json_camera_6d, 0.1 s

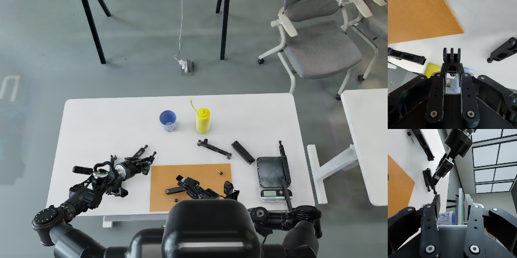R -54 207 1100, -80 -43 41, -8 -61 -79, 41. L -204 143 1242, 54 -18 82, -82 -32 47, 21. Camera 1272, -1 -41 -91
{"right": {"position": [-0.054, 0.207, 1.100], "rotation": [-0.596, 0.661, -0.457, -0.075, -0.612, -0.787], "gripper": 0.041}, "left": {"position": [-0.204, 0.143, 1.242], "rotation": [-0.174, 0.931, 0.322, -0.825, -0.316, 0.469], "gripper": 0.021}}

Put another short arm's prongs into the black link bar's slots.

{"right": {"position": [-0.054, 0.207, 1.100], "rotation": [-0.596, 0.661, -0.456, -0.075, -0.611, -0.788], "gripper": 0.042}, "left": {"position": [-0.187, 0.147, 1.213], "rotation": [0.152, 0.969, 0.193, -0.744, -0.016, 0.668], "gripper": 0.010}}
